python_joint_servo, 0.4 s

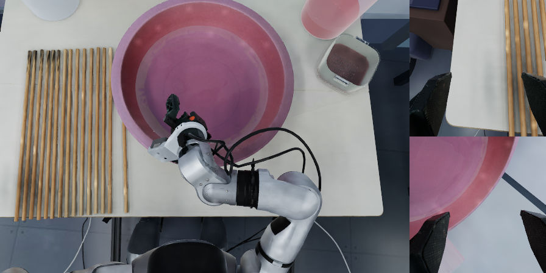R joints -131 -44 88 -19 0 51 64, 344 8 274, 77 14 -62, 40 65 65, 66. L joints 14 87 28 51 -42 24 -61, 188 510 128, 66 10 -74, 5 -99 -9, 66. Camera 155 4 859, 21 -7 -97, -1 -100 7
right.servo_j([-2.284, -0.763, 1.537, -0.324, 0.003, 0.882, 1.109])
right.gripper.move(0.066)
left.servo_j([0.250, 1.515, 0.489, 0.884, -0.727, 0.423, -1.058])
left.gripper.move(0.066)

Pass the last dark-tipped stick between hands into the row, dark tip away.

left.servo_j([0.266, 1.517, 0.492, 0.881, -0.721, 0.420, -1.058])
